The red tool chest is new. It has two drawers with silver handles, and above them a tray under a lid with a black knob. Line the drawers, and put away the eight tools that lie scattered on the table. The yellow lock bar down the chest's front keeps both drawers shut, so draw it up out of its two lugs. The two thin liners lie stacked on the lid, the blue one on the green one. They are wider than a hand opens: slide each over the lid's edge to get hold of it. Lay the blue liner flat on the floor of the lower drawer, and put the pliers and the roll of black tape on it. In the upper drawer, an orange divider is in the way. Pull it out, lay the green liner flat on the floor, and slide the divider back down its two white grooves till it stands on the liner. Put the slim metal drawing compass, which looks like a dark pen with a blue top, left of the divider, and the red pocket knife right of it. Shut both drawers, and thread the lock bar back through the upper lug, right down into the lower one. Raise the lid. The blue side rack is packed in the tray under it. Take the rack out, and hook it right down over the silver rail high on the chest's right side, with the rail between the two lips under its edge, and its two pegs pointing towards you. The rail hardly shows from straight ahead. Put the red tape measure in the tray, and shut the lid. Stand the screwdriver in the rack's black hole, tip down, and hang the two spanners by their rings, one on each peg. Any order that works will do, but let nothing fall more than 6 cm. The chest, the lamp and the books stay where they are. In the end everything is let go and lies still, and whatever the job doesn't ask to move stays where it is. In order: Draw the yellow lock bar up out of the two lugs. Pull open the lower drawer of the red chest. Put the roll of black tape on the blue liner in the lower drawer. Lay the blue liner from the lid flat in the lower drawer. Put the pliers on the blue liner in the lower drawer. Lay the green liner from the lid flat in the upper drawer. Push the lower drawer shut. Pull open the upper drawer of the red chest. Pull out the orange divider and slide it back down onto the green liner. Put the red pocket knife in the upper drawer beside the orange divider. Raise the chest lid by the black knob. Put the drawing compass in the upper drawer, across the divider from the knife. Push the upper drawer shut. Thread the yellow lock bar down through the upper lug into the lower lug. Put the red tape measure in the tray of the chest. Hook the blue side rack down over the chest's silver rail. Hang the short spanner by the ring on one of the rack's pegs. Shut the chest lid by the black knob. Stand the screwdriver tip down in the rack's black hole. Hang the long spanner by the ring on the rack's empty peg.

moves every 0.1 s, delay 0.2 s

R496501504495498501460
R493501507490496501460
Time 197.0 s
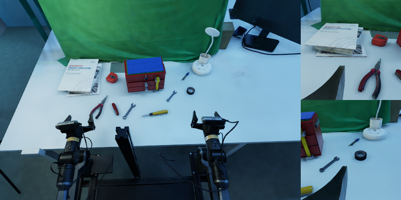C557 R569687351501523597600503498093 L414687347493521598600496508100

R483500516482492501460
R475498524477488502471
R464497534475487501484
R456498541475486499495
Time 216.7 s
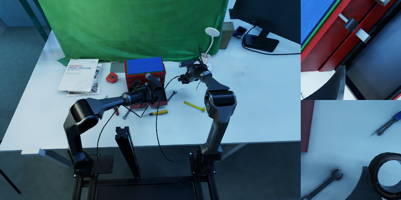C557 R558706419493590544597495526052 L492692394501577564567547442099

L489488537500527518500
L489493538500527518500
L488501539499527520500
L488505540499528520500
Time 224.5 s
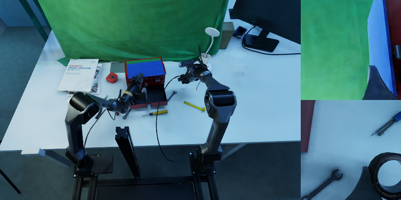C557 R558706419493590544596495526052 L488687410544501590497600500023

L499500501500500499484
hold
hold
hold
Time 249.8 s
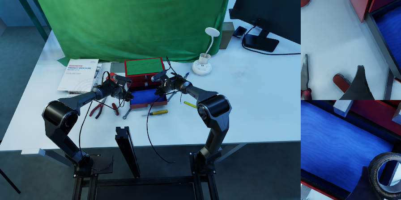C557 R515708402477588542580492560052 L455705387511592537595502468057

R492502506 L422506485488504504500
R497502503 L435516488488504504500
R499501503 L447525491488504503500
R499500503 L469531495490503502500
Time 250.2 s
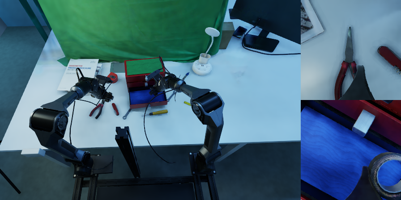C557 R510710404476587542578492562052 L430705383508596526593502464057

R499500503 L484536497491502502500
R499501503 L493527498494501501500
L496518499497500500500
L497511499
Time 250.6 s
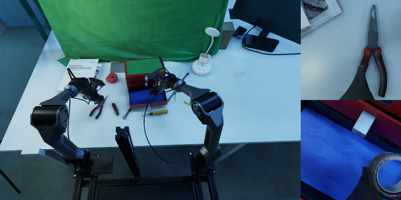C557 R510710404475587542578492562052 L423712382507598517592500461057

L497509498
L497509498
L497509498
L498507499
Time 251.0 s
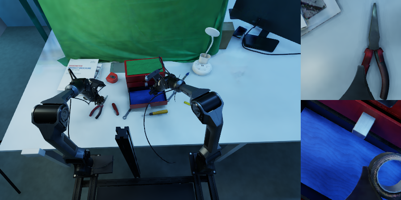C557 R510710405475587543578492562052 L422713382507598517592500460057

L499504499
L500502499
hold
hold
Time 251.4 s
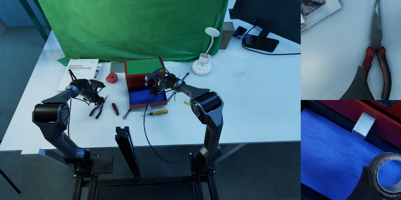C557 R510710405475587543578491562052 L422715382507598516592500461057

hold
R500508500 L500509500
R500516500 L500518501
R501524499 L500525501
R502530497 L500528501500499500500
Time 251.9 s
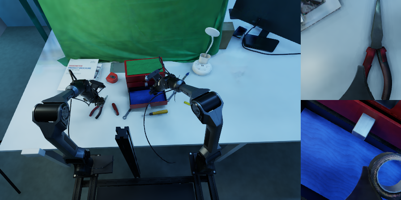C557 R509712406475586544578491562052 L422719382507598516592499461057

R502528496 L500525502
R502523496 L500521502
R502515496 L499512502
R502509496 L499505501
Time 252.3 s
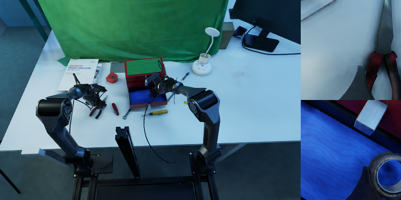C557 R510719406475586544578491562052 L422726382507599516592499462057

R502505496
R502504496
R503505496498501499514
R502504496498501499513
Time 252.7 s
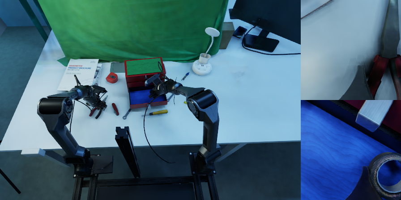C557 R510720406475586544578491562052 L422728382507598516593499462057

R502503497499501500510
R501502498
R501502498
R500500500
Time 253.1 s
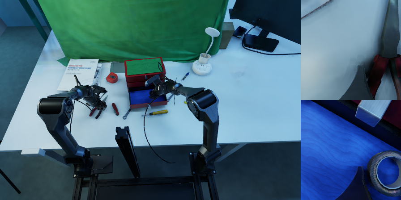C557 R510721405476587543578491562063 L422728382507598516592499462057

L500500500500500500460
L500500500500500500460
L500500500500500501460
L501500500500500500460
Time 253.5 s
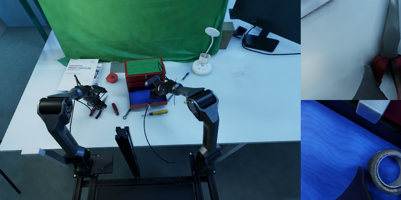C557 R510721405476587543578491562063 L422728382507598516592499462041

L500500500500500500460
L500500500500500501460
hold
hold
hold
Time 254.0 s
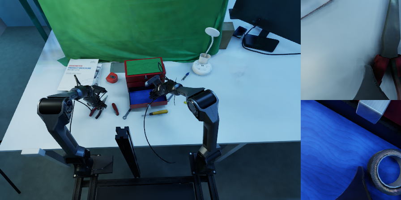C557 R510721405476587543578491562063 L422728382507598516593499462041

hold
hold
hold
R500488500 L501488500
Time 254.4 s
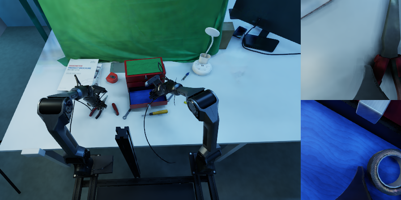C557 R510721405476587543578491562063 L422728382507598516593500462041

R500477500 L502477500
R500462499 L512456501501509500490
R499450501 L522438505503518500490
R509458501501506501500 L538434508505525500490
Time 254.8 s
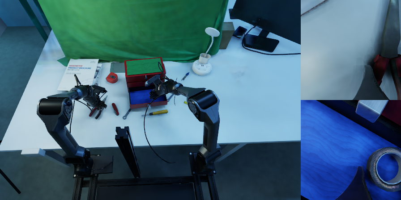C557 R511715404476587542578491562063 L423721381507599514591500459041

R519471500502511501500 L548438508506528500490
R534486499503520502500 L562455507505531500490
R549496498504526501500 L570467509506533501490
R555500499505529502474 L576479510506533501490
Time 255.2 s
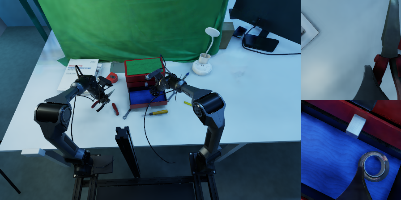C557 R516707403481586547586492550063 L440705385511598516574502433041

R555499501506530502474 L578488510505532501490
R554497501507530503487 L579494510505532501490
R555497501507531503500 L579496510505533501490
R559498500508533503500 L575502510505531500490
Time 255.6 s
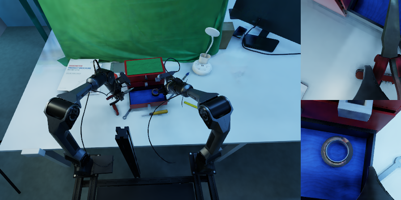C557 R534709402498584554598491517038 L466703389516598515546507411041

R562498499508535502500 L570508510505529500490
R567499498508537502500 L553510508504523500490
R571498497508538501500 L539509505503518500490
R572499496507538501500 L522501503502510499490
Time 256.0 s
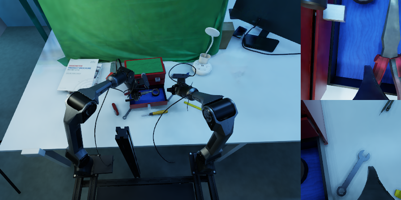C557 R550710401513580558599495484038 L486708392518597514519510402041

R570498496507537500500 L511494503502505498490
R556498496505530499500 L506490502502503498490
R545500496503523498500 L505490502502502498490
R528500497501513498500 L505489502
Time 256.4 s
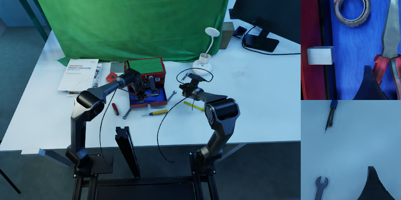C557 R569710400534577555584501446038 L490711392518598512512510401041

R517498500501507497500 L505489502
R510497501500503497500 L504491501
R509497501500502497500 L503493500
R509496501500502497500 L502495500
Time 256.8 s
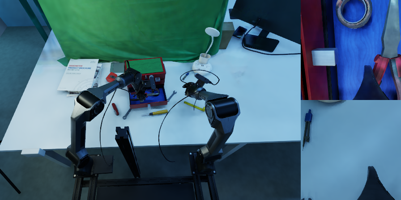C557 R574711399539576552578502438038 L491710393519597514511512401041

R508496501500502497500 L501496500
R507497501500501497500 L500497500
R504497502
R502498502
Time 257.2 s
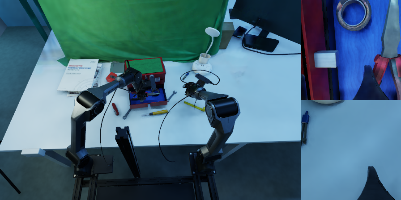C557 R576711399541576551578500437038 L491709393520597514511512401041

hold
hold
hold
hold
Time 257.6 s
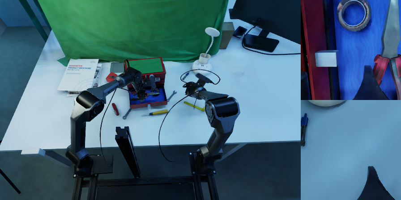C557 R576710400541575551578500437038 L491709393520597514511512401041

L500508501
L500516501
L500524501
L499532501
L499533501
L498531501
L498522501
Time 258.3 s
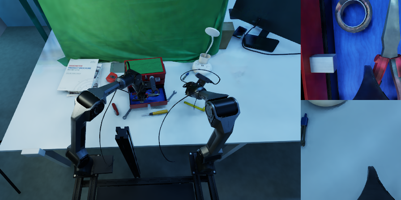C557 R576710400541575551578500437038 L492715393521597515510513401041

L497515501
L497512501
L497511500
L496511500498499501514
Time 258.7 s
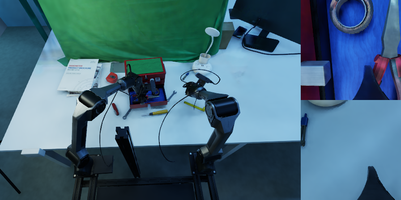C557 R576710400541575551578500437038 L492717393521597515510513401041

L496511500498499501511
L497509500499499501509
L497508500
L498507498
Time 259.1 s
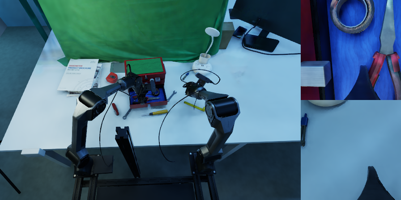C557 R576710400541575551578500437038 L492718394521597515511513401051

L498505499
L498502500
hold
hold
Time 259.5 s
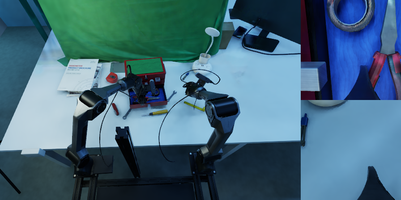C557 R576710400541575551578500437038 L492720393521597514510512401051

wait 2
L500489499
L501479498
L500457498503502500500
L501435499507503499500
L502419500515506497500
L503414499521508496500
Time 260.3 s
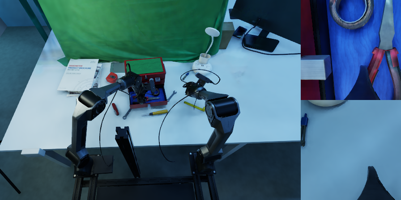C557 R576710400541575551578500437038 L490712393520597515509513401051

L501416505525508496540
L499419512527507497540
L495435529525503499533
L492448544523500500514
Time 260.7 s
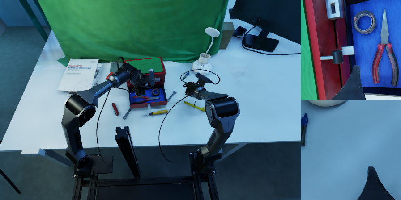C557 R576710400541575551578500437038 L490686395524590535502536407086

L489470556519497503505
L486489564517496506500
L488514552511497510500
L492529538506500512500
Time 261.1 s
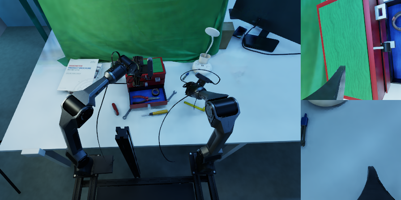C557 R576710400541575551578500437038 L487675411521581555501556417099

L498535520501502512500
L502535509500504511500
L503527503500503507500
L505520500501503504500
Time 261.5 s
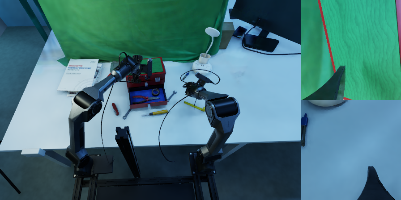C557 R576710400541575551578500437038 L484688420509583556492556418099

L506516497
L506513496
L506507497
L505504497
